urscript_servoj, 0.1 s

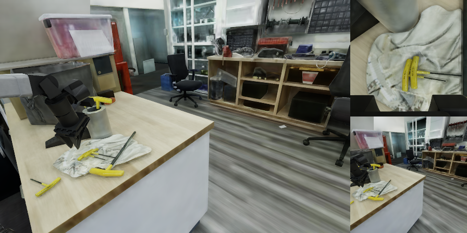R joints -11 136 126 -66 -16 -24, 479 -66 98, 29 23 -93, 28 -95 -14, 25. Camera 186 -645 442, 80 41 -44, 43 -90 -7
servoj([-0.1971, 2.3689, 2.2061, -1.1545, -0.2798, -0.4273])
rq_move(168)

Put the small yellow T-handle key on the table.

servoj([-0.1877, 2.3780, 2.2192, -1.1549, -0.2785, -0.4295])
rq_move(169)
